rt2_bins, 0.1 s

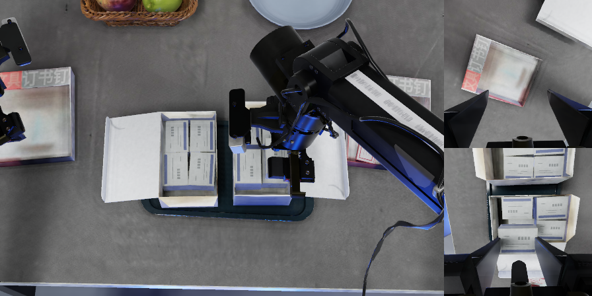R 296 -91 103, -1 12 -99, 100 0 -1, 48. L 355 300 116, 6 -16 -99, -89 -45 1, 87. Camera 2 -6 858, 37 0 -93, 1 -100 0

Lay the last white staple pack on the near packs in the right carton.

0 128 128 125 128 128 128 147 128 128 128 128 128 128 0
